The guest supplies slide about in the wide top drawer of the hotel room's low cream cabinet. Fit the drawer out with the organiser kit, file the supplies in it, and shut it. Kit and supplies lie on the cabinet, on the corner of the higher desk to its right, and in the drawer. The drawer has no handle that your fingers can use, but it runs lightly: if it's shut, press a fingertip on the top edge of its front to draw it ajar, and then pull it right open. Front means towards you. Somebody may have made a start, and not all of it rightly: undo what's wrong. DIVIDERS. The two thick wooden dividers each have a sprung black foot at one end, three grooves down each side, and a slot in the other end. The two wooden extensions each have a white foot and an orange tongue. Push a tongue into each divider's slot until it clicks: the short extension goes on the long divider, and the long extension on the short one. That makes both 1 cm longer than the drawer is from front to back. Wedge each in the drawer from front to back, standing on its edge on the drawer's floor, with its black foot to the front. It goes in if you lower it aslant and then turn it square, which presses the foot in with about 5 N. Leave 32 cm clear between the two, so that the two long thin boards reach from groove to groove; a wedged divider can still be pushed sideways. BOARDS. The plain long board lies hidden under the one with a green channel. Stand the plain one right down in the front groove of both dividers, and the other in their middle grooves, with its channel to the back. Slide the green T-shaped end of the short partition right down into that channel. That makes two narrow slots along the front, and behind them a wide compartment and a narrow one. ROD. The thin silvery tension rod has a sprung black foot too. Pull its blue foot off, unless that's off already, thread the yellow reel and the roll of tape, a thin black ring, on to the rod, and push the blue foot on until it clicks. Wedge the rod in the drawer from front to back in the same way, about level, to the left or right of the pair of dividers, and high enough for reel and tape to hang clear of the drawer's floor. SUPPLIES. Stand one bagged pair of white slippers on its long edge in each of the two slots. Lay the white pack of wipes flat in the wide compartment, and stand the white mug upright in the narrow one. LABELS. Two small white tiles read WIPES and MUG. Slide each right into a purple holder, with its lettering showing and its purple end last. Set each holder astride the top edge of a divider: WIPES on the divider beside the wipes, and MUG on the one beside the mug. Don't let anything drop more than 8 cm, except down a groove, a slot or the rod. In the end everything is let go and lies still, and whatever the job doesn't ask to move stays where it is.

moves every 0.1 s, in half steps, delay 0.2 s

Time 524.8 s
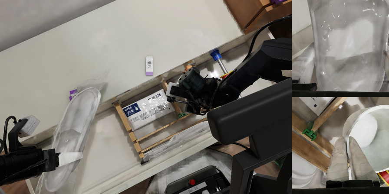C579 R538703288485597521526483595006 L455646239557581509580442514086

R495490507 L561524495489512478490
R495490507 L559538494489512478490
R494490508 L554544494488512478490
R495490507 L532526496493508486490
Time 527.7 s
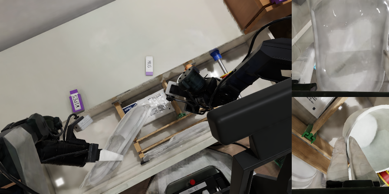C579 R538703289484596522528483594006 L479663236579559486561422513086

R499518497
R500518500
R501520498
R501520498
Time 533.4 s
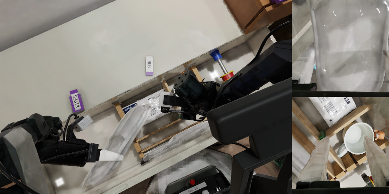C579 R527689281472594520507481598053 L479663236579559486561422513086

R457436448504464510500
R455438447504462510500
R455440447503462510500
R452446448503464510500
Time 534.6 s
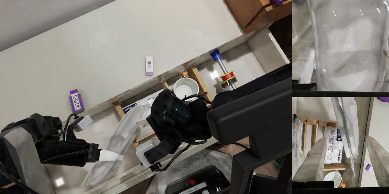C579 R498651252442581496443463573058 L479663236579559486561422513086

R485498474501484503500
R485510479500488500500
R487520479499490497500
R486524481501492498500
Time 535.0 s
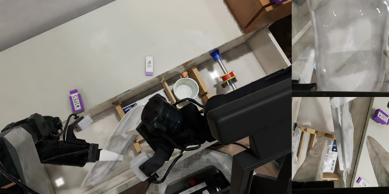C579 R494648248439579492438459567058 L479663236579559486561422513086

R490522483501492498500
R490520483499492497500
R490518483499492497500
R490518483501492498500
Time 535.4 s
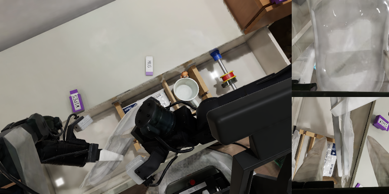C579 R491650246439579490436458565058 L479663236579559486561422513086

R495518485501494498500
R499516487
R502514490
R502514490
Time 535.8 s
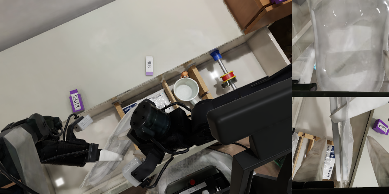C579 R489650245439578489435458563058 L479663236579559486561422513086

R502512490
R502512490
R502514490
R504514491
R504514491
R502514490
R502512490
R504514491
R504514491
R504514491
R504514491
R502512490
R503512493
R502510494
R502510494
R502510494
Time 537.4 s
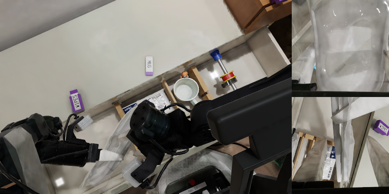C579 R489651244439579489434458563058 L479663236579559486561422513086

R502510494
R502510494
R502510494
R502510494
R502510494
R502510494
R494526489499496497500
R486536486
R486540488500498496500
R492524493
R490516498
R490516498
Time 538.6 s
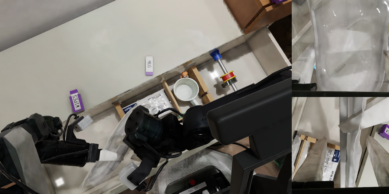C579 R487657241441580487432460561058 L479663236579559486561422513086

R489516500
R493518497
R492516499
R490514498
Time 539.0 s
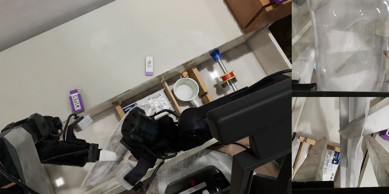C579 R485659241441579487433459562058 L479663236579559486561422513086

R492516499
R496514498
R500508500
hold
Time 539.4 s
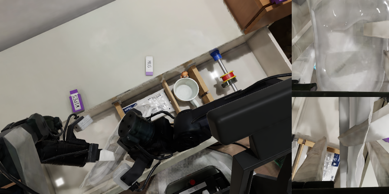C579 R483661241441579487433459562058 L479663236579559486561422513086

R499502502500498500460
R500502500500498500460
R501502503500500500460
R505506498499500497475
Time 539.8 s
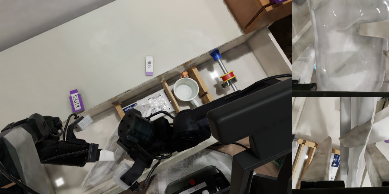C579 R483661241440579487433459561035 L479663236579559486561422513086

R503504497499500497479
R503504497499500497479
R504506495501498498479
R503506497
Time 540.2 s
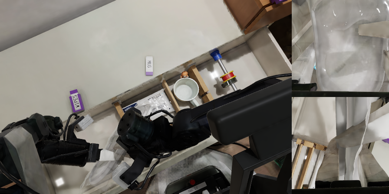C579 R483661242440579487433459561022 L479663237580559486561421513086

R503504497
R503506497
R503504497
R503504497
R503506497
R503506497
R503506497
R503506497
R503504497
R503504497
R503504497
R503504497
R503504497
R503504499
R503504499
R503504497
R503504497
R503504497
R503504497
R503504497
R503504499
R503504499
R503504497
R503502497
R503504497 L500500500500500500514
R503504499 L500500500500500500513
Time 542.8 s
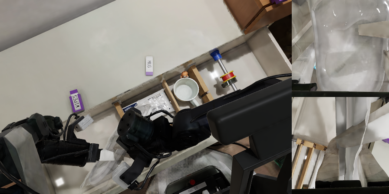C579 R482661242440579487433459562022 L479663237579559486561422513086

R503502499 L500500500500500500511
R497496501
R493492506
R493490506
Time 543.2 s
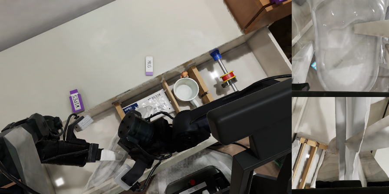C579 R484663240442580486431461560022 L479663237579559486561422513098

R493490506
R493490506 L476482505
R493490506 L452466511
R495490507 L447466513501498503500
R517510516499510491490 L455486525505494515500
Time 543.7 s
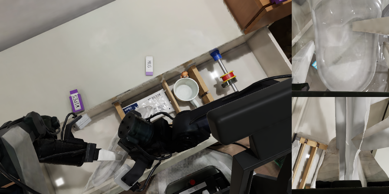C579 R484663240442580486431460561022 L475660237580559486560421512098

R538530524499518480490 L464502535508490523500
R530522523500514485490 L479502526508494516500
R529518525500514485490 L479506530511494522460
R537524530499520480490 L473516539511490531460
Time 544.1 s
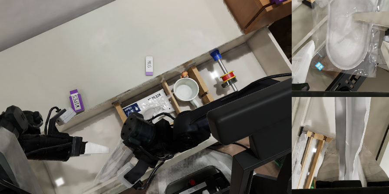C579 R489668241449586489430467564022 L469658242575565491566426513098

R526516521501514487490 L484508528511494522472
R529522525502514486490 L489506528511494522491
R539528527499520480490 L480516537509490530500
R528520520499514487490 L489510528509496519500
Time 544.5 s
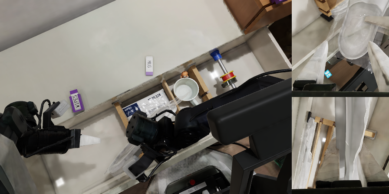C579 R496674245460592493433476570022 L464660249563578500577438513057

R530526523500514485490 L489508528509496519500
R540534525500518478490 L479516537510490528500
R527524520502512486490 L489508528509494521500
R528526522502514486490 L490506529509494521500
